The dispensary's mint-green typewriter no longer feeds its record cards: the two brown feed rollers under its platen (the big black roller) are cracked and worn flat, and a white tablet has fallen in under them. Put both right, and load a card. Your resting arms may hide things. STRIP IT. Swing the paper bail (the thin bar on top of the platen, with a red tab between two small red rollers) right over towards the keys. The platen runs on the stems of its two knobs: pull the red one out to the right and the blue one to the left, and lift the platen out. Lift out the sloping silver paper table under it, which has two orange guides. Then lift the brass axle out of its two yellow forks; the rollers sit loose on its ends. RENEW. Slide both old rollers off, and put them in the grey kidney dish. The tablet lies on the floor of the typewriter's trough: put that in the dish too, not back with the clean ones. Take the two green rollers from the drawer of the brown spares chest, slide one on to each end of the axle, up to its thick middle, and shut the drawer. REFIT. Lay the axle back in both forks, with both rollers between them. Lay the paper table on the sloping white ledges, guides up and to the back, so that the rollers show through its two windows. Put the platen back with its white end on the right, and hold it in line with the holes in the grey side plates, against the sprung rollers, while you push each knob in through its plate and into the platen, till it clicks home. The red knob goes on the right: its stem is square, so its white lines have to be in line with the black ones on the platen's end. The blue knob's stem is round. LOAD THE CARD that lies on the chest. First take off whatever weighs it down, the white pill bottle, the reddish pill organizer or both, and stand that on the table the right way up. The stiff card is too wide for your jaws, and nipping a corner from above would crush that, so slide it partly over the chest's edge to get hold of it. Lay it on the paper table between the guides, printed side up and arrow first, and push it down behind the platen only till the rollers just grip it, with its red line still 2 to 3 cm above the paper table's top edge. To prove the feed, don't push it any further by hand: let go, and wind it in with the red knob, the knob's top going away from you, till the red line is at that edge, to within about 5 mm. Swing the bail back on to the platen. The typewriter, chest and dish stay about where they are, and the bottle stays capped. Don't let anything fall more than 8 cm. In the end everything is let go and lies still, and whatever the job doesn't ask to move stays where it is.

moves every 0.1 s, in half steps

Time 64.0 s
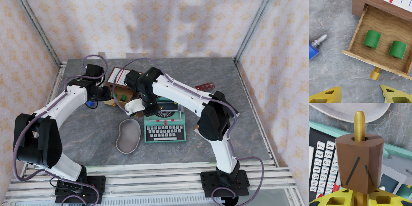C556 R496682359497600509463490593009 L442683385501587549599492513031

R433508436506462502492 L462512464454464502500
R431510435507458505492 L461512462452462501500
R442510445506464502492 L464514460456466502500
R441510443505460504492 L463512458454464502500
R437508441507456505492 L460510455450460502500
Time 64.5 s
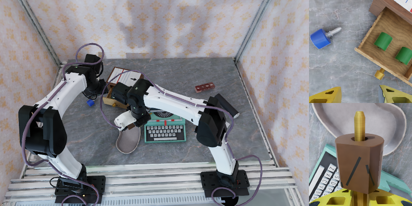C556 R485682348492599511443486581009 L438679387495593536594492533031

R433510440507450505492 L467512457456468502500
R430512437506444507492 L475520454462480505500
R435512445506444507492 L482528446466488504500
R439514453506444507492 L484528451470492506500
R447516458505442508492 L486524463474494505500
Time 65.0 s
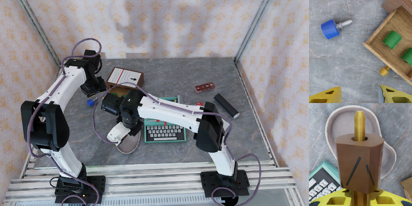C556 R476682339485598513421480558009 L436679385493596528590494543031

R450516462503442508492 L487524467477496504500
R459518467502440507492 L488520470479496505500
R464514471501440509492 L489514472483498504500
R470546473487448512492 L493506478489500502500
R474572473475458516492 L497502486493500502500
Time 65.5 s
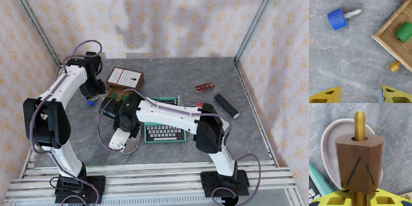C556 R472686335480598508408478531009 L435681382491598519590500544031

R477558476475472516492 L498500493
R473560486471482519492
R469564486467488519492
R470564482468490518492
R476572480460492515492
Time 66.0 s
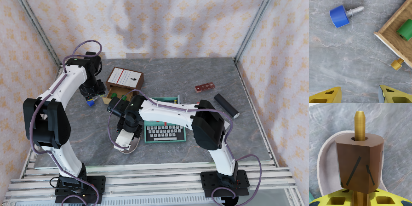C556 R472695336472596493407475528009 L434681381490598518590501545031

R478580479452492514492
R482574480444494511492
R489564479441494509492
R488540476441492509492
R484516475441492514492
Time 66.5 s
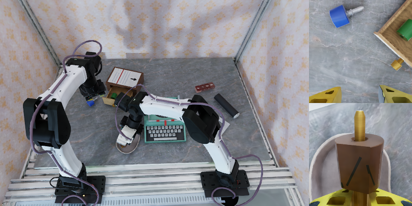C556 R471702338465589471409476534009 L434681381490598518590501545031

R481500476441492514492
R491498473439492513492
R495506468448492506492
R500516461459494501492
R499520459469494497492
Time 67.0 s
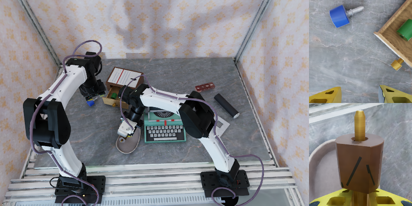C556 R470699340458579455411475538009 L434681381490598518590501545031

R497520463474496496492
R495512453476496495492
R489502440478494496492
R486492435480494497492
R486486435482496497492
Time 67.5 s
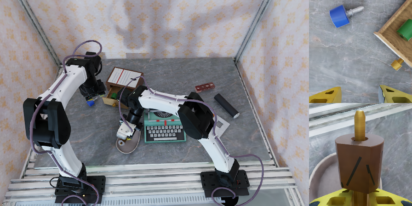C556 R469699335460577450410476536009 L434681381490598518590501545031

R490486447484500496492
R495482457489502496492
R496478460493502497492
R498474461494502498492
R497472463499500497492
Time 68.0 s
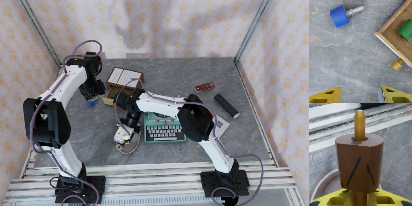C556 R468697330462577449409479536009 L434681381490598518590501545031

R496472466
R497476469503502497492
R500480472
R500482478
R498486482
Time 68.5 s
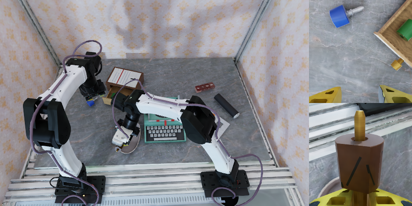C556 R467694327462579451409478535009 L434681381490598518590501545031

R499492487
R499494485
R499492485
R499492485
R497492486
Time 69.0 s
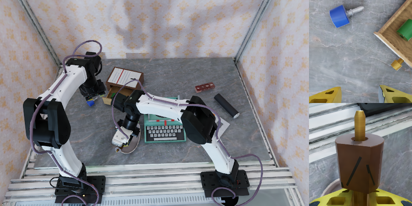C556 R468694327463579451409480536009 L434681381490598518590501545031

R497492490
R497496497
R498498499
hold
hold
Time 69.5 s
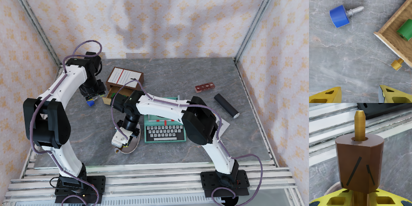C556 R467693326463579451409479536009 L434681381490598518590501545031

R504504519516500498492
R508508535530500494492
R514512553544500491492
R517514562554500488492
R519518567559498486492
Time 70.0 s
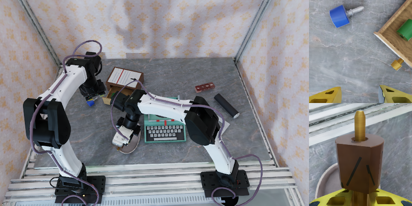C556 R469694331465587466409477534009 L434681381490598518590501545031

R518520569561498487492
R519522574563496486492
R519522580565496486492
R521520591565498486492
R523520601567500487492
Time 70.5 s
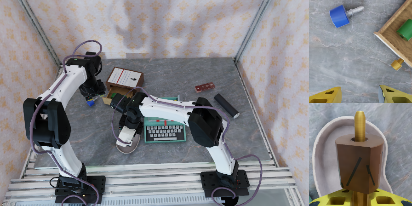C556 R473698342473596495406476526009 L434681381490598518590501545031

R526522611567500487492
R525522619567500487492
R516512598553500490492
R509512578555500491492
R504516562557498490492
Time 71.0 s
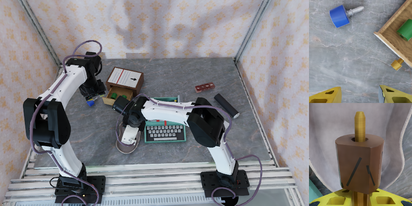C556 R477704353479595521405476518009 L434681381490598518590501545031

R504514545560500489492
R496500533560498489492
R487478527561500491492
R487462529562502494492
R492456531564504495492
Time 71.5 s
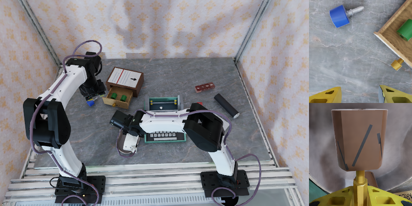C556 R477707353485588546403479508009 L434681381490598518590501545031

R497456529563504492492
R501464530550506493492
R502472533536506495492
R504480534527506496492
R505484532523506496492
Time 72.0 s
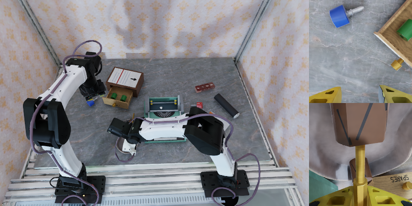C556 R476703353486579560402479505009 L434681381490598518590501545031

R510476540519506496492
R514468553517506496491
R515460557514504497492
R515452561513504499492
R511440562506504502491
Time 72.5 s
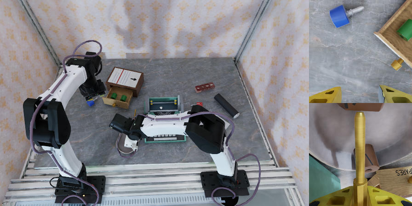C556 R479701359488577562402481505009 L434681381490598518590501545031

R507432560496502505492
R506434539479502509492
R513440516468500511491
R520452488457498511492
R519462473453498512492
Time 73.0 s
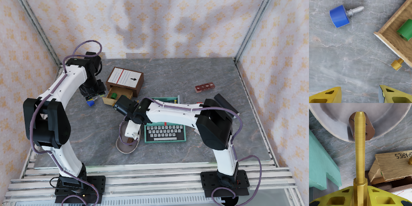C556 R481692364483585550404475510009 L434681381490598518590501545031

R518470470453498510491 L528490500502504501500
R517474472458500510492 L556478498503510499500
R516474474460502510492 L578468498503512499500
R518470475462502511492 L591462498503512499500
R518466475463504514492 L585466496500508500500
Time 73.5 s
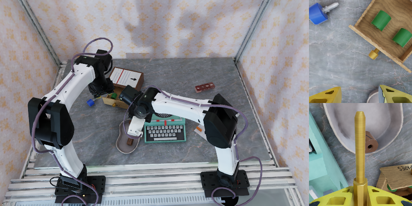C556 R484689359478594527405473516009 L447677382493597522593499536031

R519464477465504514492 L576476491497506501495
R532466472470504516492 L575484488497506501495
R544468468474506518491 L578488487497506501500
R555474463476506517492 L576488491497506501500
R566486461483508515491 L578492493499506502500
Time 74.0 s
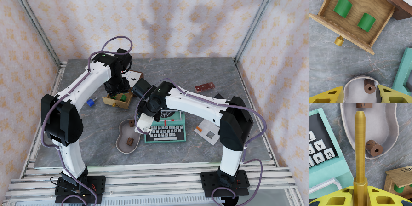C556 R492683353468594514409466523009 L465675381496597522596498528026

R572498463490510515491 L578496493499506502500
R574502469496512516492 L575498490499506502500
R569494477502514522492 L576500491499508502500
R562488483507516526492 L578502491499508502500
R560490484507516526492 L578504493499506502500
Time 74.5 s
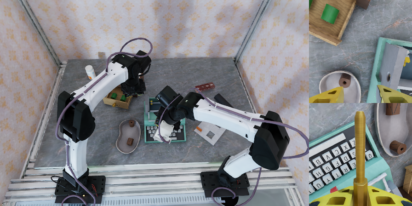C556 R511683344461591515414458530009 L482676380498597523598498519026

R559490486509516527492 L578510493499506502500
R559490486510518530491 L576514493499508502500
R559492486510518530491 L572514491501508503500
R547488490512518530492 L573520494501508503500
R536488495512518530492 L573522494501506503500
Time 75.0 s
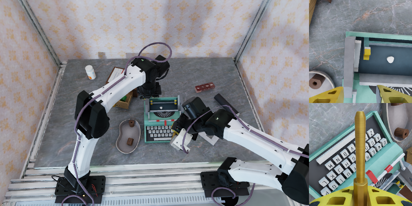C556 R526683339449582527426443535009 L499679380500597523599497511026

R529490498511518528492 L568524496501506503500
R516490504507514522491 L545518496
R505490508507512520492 L532518495499502502500
R496490511506510517492 L525514497
R496494511507510516492 L529514498501502503500
